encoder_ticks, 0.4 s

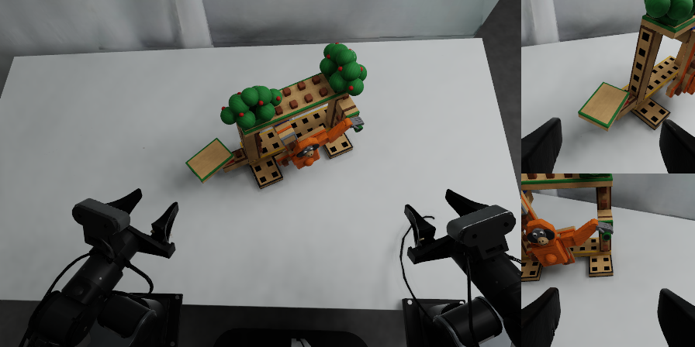R joints 24 20 -24 -6 35 6, 180 -234 262, 84 33 -43, 35 -94 -5, 70. L joints -24 21 -24 7 34 -8, 186 239 253, 84 -34 -43, -35 -94 5, 69. Camera -2 -2 869, 37 8 -93, 2 -100 -8
2317,2276,1771,1984,2446,2121,70,1777,2284,1776,2126,2432,1962,69

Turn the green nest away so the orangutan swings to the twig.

2317,2276,1771,1984,2446,2121,70,1775,2276,1775,2113,2440,1975,70
